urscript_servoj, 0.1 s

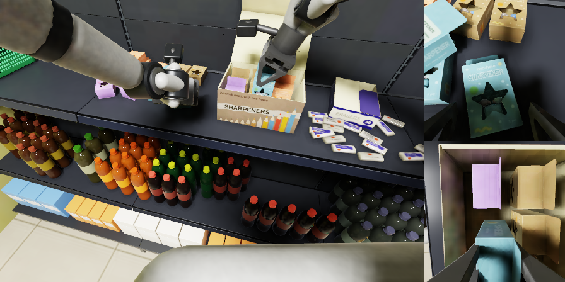R joints -90 40 -72 -91 46 49 -50, 538 -74 114, 14 33 -93, 95 -31 4, 28. L joints -102 30 -119 -88 130 -10 19, 579 140 42, 77 -8 -63, -11 -99 0, 71. Torso joints 702. Base. Camera 67 58 386, 69 -1 -73, -1 -100 0
servoj([-1.5688, 0.6988, -1.2619, -1.5901, 0.8104, 0.8574, -0.8641]) # right
rq_move(175) # right
servoj([-1.7797, 0.5201, -2.0748, -1.5353, 2.2767, -0.1744, 0.3335]) # left
rq_move(54) # left
set_torso([0.702])
set_base([0.000, 0.000, 0.0000])

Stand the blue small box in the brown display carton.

servoj([-1.5315, 0.6871, -1.2788, -1.5925, 0.8117, 0.8499, -0.8398]) # right
rq_move(184) # right
servoj([-1.7598, 0.5079, -2.0748, -1.5205, 2.2763, -0.1806, 0.3335]) # left
rq_move(52) # left
set_base([0.000, 0.000, -0.0001])
